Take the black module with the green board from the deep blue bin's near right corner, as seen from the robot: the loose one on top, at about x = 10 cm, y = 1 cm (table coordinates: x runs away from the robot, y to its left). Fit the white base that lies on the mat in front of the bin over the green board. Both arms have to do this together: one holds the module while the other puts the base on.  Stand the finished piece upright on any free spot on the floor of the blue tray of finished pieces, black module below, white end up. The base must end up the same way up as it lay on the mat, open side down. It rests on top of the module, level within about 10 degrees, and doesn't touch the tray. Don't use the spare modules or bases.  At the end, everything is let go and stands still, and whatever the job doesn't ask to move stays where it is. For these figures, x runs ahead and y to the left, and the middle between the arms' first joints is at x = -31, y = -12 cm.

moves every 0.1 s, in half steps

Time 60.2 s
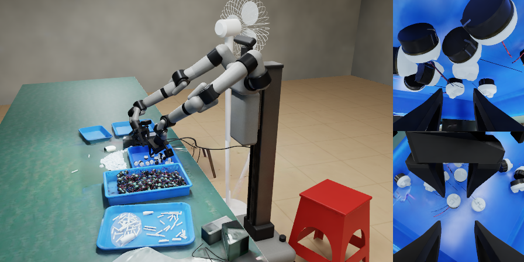C520 R436693724546578458433500425035e483610760 L444703717462586533432499426033e516607667

L500502506
L500502506
L500502506
L500502506
L499502504
hold
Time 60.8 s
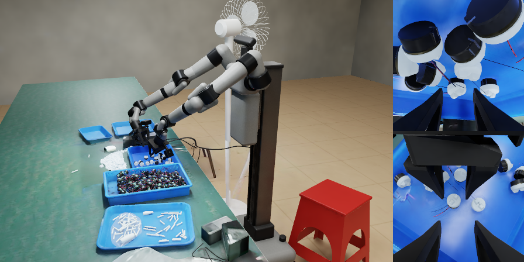C520 R436693724546578458433500425035e483610760 L444704718462586534432499427033e516607667

hold
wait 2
L499504502
L499506504
L500506506
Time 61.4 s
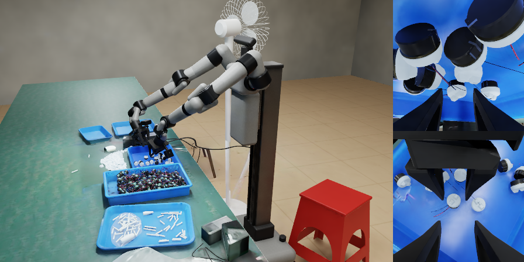C520 R436693724546578458433500425035e483610760 L444705718462586534432499427033e516608667

L500504506
hold
hold
L498500499502500501494
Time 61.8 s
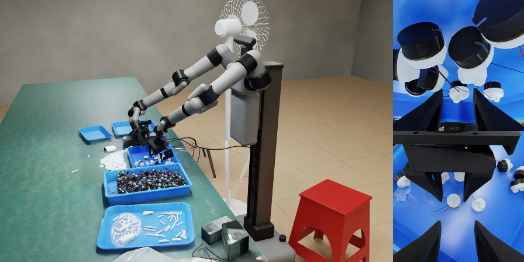C520 R436693724546578458433500425035e483610760 L444705719462586534432499427031e516608668

L498500499502500501494
L501502498500500500488
L501500498500500500492
hold
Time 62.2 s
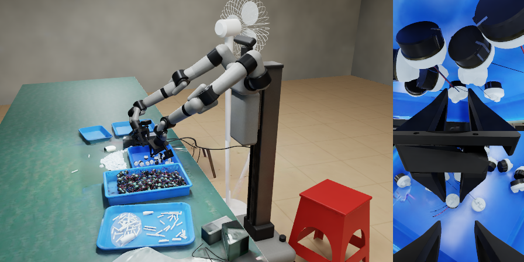C520 R436693724546578458433500425035e483610760 L444705719462586535432500427021e516608668

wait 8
L498496499
L498496499
L497498501
L497500503
L495498507
L496498505
L498498506
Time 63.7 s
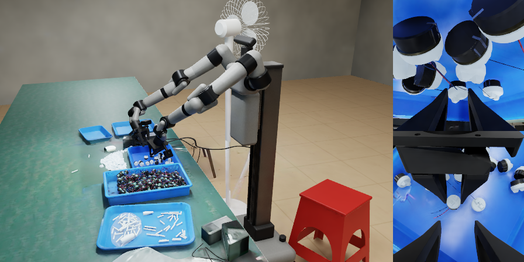C520 R436693724546578458433500425035e483610760 L443705719462586535432500427021e516608668

hold
hold
hold
hold
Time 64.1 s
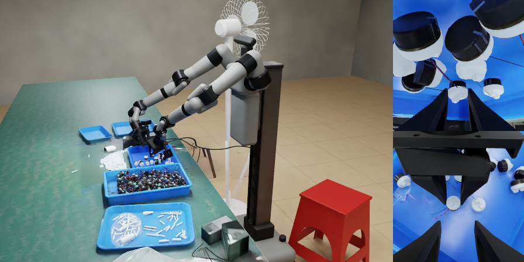C520 R436693724546578458433500425035e483610760 L443704720462586535432500427021e516608669

hold
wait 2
R504518499501500503494 L505500498
R509536499503500503494 L509500493
R511544500503500503488 L509500493
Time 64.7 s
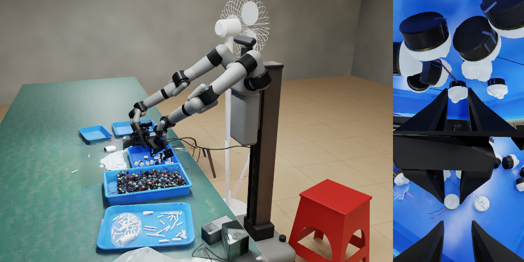C520 R437697724545580460434500425027e483611760 L444704720463585536431501427021e516608668

R511540498502500501488 L504500489
R507530498501500503488 L503500491
R503520499501502503490 L502498494
R503516497500502500492 L500500494
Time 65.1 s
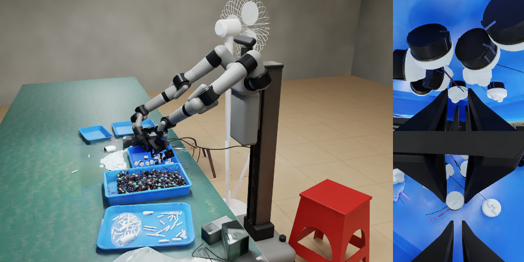C520 R439702724545580461435499424006e484615760 L444705719463586536432501427021e517608667

R502514494 L498500495
R504516495 L498502495
R503514497502502501505 L499502496
R499506497 L498502493
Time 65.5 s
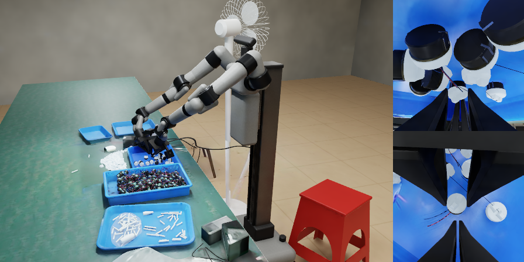C520 R440705724545580461434500424003e484617761 L444705719463586536432501427021e517608667

R499506496 L498500495
R500508494 L499500496
R501508492
R500506494
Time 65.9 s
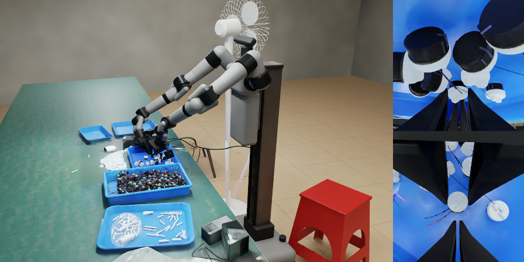C520 R440706724544581461434500425003e484617761 L444705719463586536432501427021e517608667

R501504496
R499502496
R498500495
R498500495
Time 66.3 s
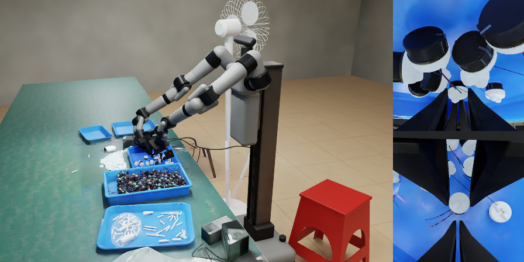C520 R440707724544581461434500425003e484617761 L444705719462586535432500427021e517608667

R498500495
R499500496
R499500496
R499498496
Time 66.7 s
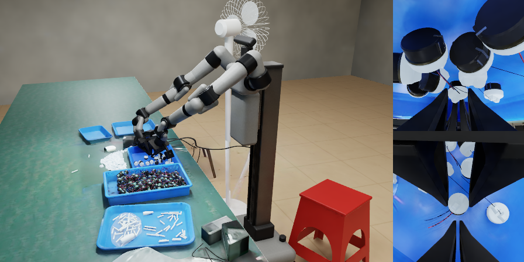C520 R440707723544581461434500425003e484617761 L444705719462586535432500427021e517608667

hold
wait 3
R503502497
R506502494
R506502496
